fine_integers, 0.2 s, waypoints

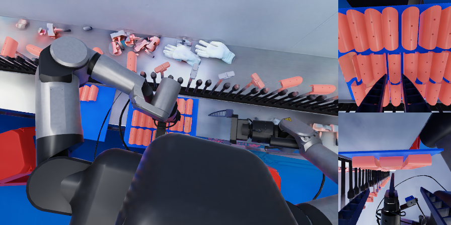R 240 -132 100, -8 91 -41, -100 -9 0, 99. L 232 64 73, -7 0 -100, -12 99 0, 29. Camera 122 20 864, 18 4 -98, 23 -97 0
24040,-13208,10003,-15915,14564,10330,9919,23207,6369,7261,1785,-30704,6,2858

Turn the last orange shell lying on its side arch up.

24045,-13180,10013,-15919,14555,10332,9976,23368,6489,7639,1761,-30770,14,2708
